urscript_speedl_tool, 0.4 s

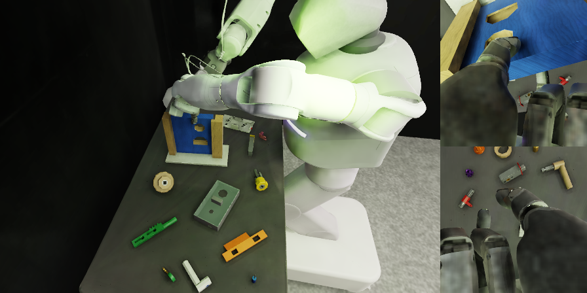R -15 545 989, -2 49 87, 86 -43 27, 20, tips -48 -77 197, -46 -103 196, -29 -73 101, -9 -76 96, 11 -84 87. L -113 624 763, -19 98 3, -31 -9 95, 39, tips -47 73 197, -47 121 197, -23 80 98, -2 81 92, 15 86 84. Camera 826, 0 72 70, 100 0 0

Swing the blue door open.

speedl(in_tool([0.000, 0.000, 0.000, 0.00, 0.00, 0.00]), a=5) # right
rq_move(201) # right
set_thumb([0.000, 0.000, 0.000]) # right
set_index([0.000, 0.000, 0.000]) # right
set_middle([0.000, 0.000, 0.000]) # right
set_ring([0.000, 0.000, 0.000]) # right
set_little([0.000, 0.000, 0.000]) # right
speedl(in_tool([-0.020, 0.037, 0.001, 0.07, 0.03, -0.38]), a=5) # left
rq_move(152) # left
set_thumb([0.000, 0.000, 0.000]) # left
set_index([0.000, 0.000, 0.000]) # left
set_middle([0.000, 0.000, 0.000]) # left
set_ring([0.000, 0.000, 0.000]) # left
set_little([0.000, 0.000, 0.000]) # left
